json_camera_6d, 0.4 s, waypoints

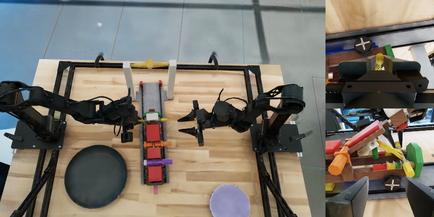R 75 70 998, -97 15 17, -5 -87 49, 40. L -102 53 1031, 68 13 72, -6 -97 23, 13. Camera 1037, 2 -40 -92
{"right": {"position": [0.075, 0.070, 0.998], "rotation": [-0.217, -0.466, -0.858, -0.050, -0.872, 0.486], "gripper": 0.040}, "left": {"position": [-0.102, 0.053, 1.031], "rotation": [-0.731, 0.203, 0.652, -0.060, -0.970, 0.235], "gripper": 0.013}}

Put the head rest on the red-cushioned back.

{"right": {"position": [0.081, 0.074, 1.002], "rotation": [-0.232, -0.385, -0.893, -0.058, -0.911, 0.407], "gripper": 0.039}, "left": {"position": [-0.102, 0.053, 1.031], "rotation": [-0.730, 0.203, 0.652, -0.061, -0.970, 0.234], "gripper": 0.000}}
